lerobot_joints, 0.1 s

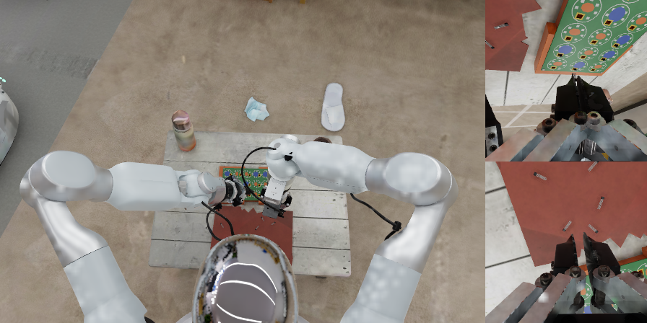R joints 53 68 -102 93 19 19 -57, 414 -67 402, -16 5 -99, 27 96 1, 8. L joints -54 -59 112 -109 90 -9 6, 488 -1 409, 35 -52 -78, 92 35 17, 3. Camera -29 -4 1602, 46 3 -89, 5 -100 -1
{"right_j1.pos": 52.6, "right_j2.pos": 68.3, "right_j3.pos": -102.3, "right_j4.pos": 93.4, "right_j5.pos": 19.0, "right_j6.pos": 18.7, "right_j7.pos": -56.6, "right_grip.pos": 9, "left_j1.pos": -53.8, "left_j2.pos": -59.2, "left_j3.pos": 112.4, "left_j4.pos": -108.6, "left_j5.pos": 90.3, "left_j6.pos": -9.2, "left_j7.pos": 5.7, "left_grip.pos": 3}

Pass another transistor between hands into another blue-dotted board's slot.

{"right_j1.pos": 54.1, "right_j2.pos": 67.6, "right_j3.pos": -103.5, "right_j4.pos": 101.4, "right_j5.pos": 9.8, "right_j6.pos": 17.5, "right_j7.pos": -52.8, "right_grip.pos": 9, "left_j1.pos": -55.2, "left_j2.pos": -64.6, "left_j3.pos": 112.6, "left_j4.pos": -101.1, "left_j5.pos": 93.0, "left_j6.pos": -14.0, "left_j7.pos": -3.1, "left_grip.pos": 0}
